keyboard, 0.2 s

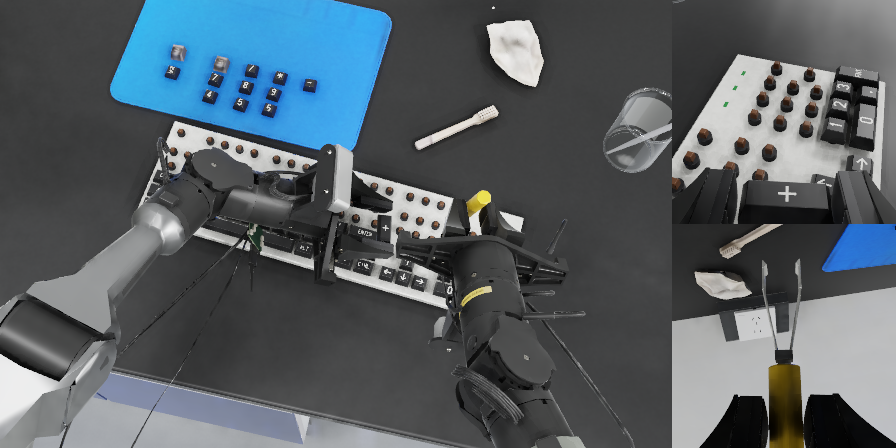R 138 778 315, 2 49 87, -98 -15 11, 13. L 53 913 352, 90 44 -6, -7 0 -100, 36. Camera 990, 0 93 36, 100 0 0

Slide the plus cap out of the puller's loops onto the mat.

R> s1 x13 L> a26 w12 k1 q3 j1 x36
